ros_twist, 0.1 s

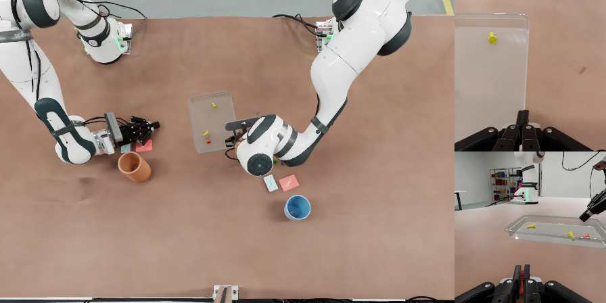R 377 -270 24, -43 88 -19, 90 44 1, 7. L 426 61 30, -60 -13 -79, -21 98 0, 2. Camera 866 32 1037, -35 -2 -94, 0 100 -2

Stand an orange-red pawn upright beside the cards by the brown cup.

right_twist: {linear: {x: -0.001, y: -0.005, z: -0.003}, angular: {x: 0.00, y: 0.00, z: 0.00}}
right_gripper: {position: 0.000}
left_twist: {linear: {x: 0.000, y: 0.000, z: 0.000}, angular: {x: 0.00, y: 0.00, z: 0.00}}
left_gripper: {position: 0.000}
